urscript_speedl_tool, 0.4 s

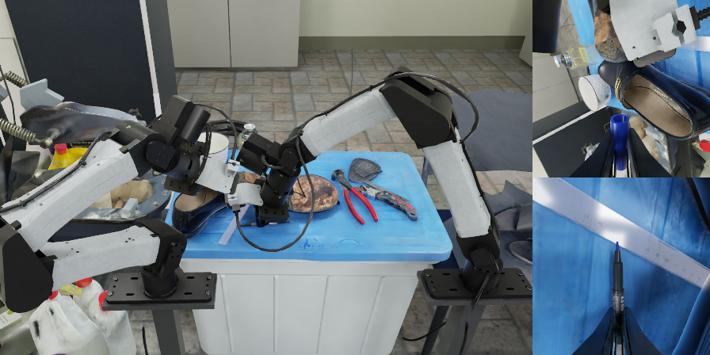R -11 686 808, -29 93 21, -14 -26 96, 8. L -133 530 776, 18 67 72, -24 74 -63, 12. Camera 702, 0 57 82, 100 0 0

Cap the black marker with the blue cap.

speedl(in_tool([-0.001, 0.001, -0.001, 0.00, 0.00, 0.00]), a=5) # right
rq_move(255) # right
speedl(in_tool([0.000, 0.000, 0.000, 0.00, 0.00, 0.00]), a=5) # left
rq_move(255) # left
